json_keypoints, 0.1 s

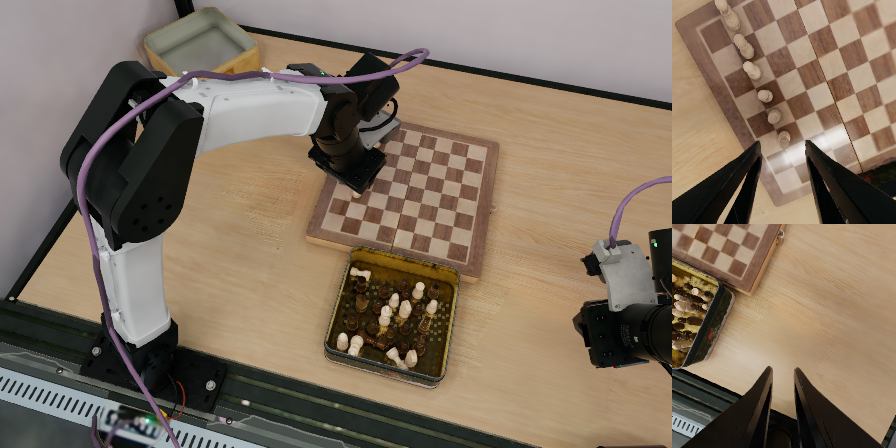R 175 -242 134, 37 17 -91, 42 -91 0, 20. L 363 103 73, 29 -14 -95, -42 -91 1, 41. Camera -119 6 725, 51 14 -85, 27 -96 0
{"right": {"points": [131.3, -262.1, 243.6, 167.2, -223.5, 134.0, 183.8, -259.5, 134.0]}, "left": {"points": [328.6, 119.4, 187.2, 350.5, 75.0, 73.7, 375.8, 130.5, 73.3]}}

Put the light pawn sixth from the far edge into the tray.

{"right": {"points": [131.3, -262.1, 243.6, 167.3, -223.4, 134.1, 183.8, -259.3, 134.0]}, "left": {"points": [329.7, 120.8, 167.9, 351.4, 76.7, 54.1, 376.9, 133.0, 53.9]}}
